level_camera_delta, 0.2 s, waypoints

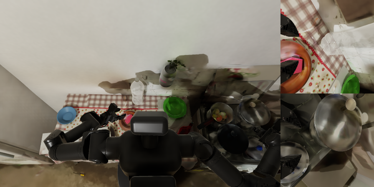R 807 1142 327, 36 85 39, 73 1 -68, 60. L -161 1279 534, 50 69 52, 72 0 -69, 55. Camera 1399, -1 87 49, 100 1 0

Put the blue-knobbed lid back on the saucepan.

R512506464499499500501 L500500500500500500501
